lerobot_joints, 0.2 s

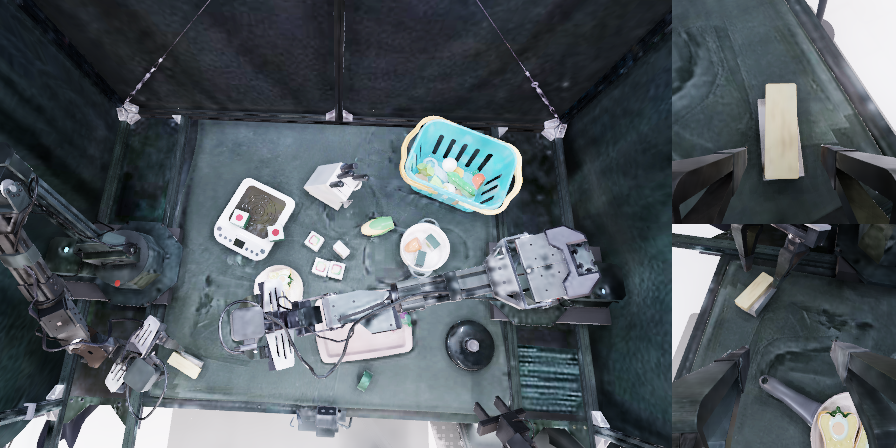R joints 13 24 -9 -3 19 3, -146 162 205, -18 80 -57, 97 23 1, 52. L joints -82 -15 65 56 32 -102, -218 346 49, -24 -48 -85, -89 46 -1, 52. Camera -141 -20 935, 28 2 -96, 5 -100 0
{"right_j1.pos": 13.2, "right_j2.pos": 24.0, "right_j3.pos": -9.4, "right_j4.pos": -3.0, "right_j5.pos": 19.4, "right_j6.pos": 2.6, "right_grip.pos": 100, "left_j1.pos": -82.3, "left_j2.pos": -14.6, "left_j3.pos": 65.5, "left_j4.pos": 55.6, "left_j5.pos": 32.0, "left_j6.pos": -102.0, "left_grip.pos": 100}

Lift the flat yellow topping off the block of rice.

{"right_j1.pos": 13.2, "right_j2.pos": 24.0, "right_j3.pos": -9.4, "right_j4.pos": -3.0, "right_j5.pos": 19.4, "right_j6.pos": 2.6, "right_grip.pos": 100, "left_j1.pos": -81.5, "left_j2.pos": -12.2, "left_j3.pos": 65.9, "left_j4.pos": 59.2, "left_j5.pos": 30.4, "left_j6.pos": -105.9, "left_grip.pos": 100}
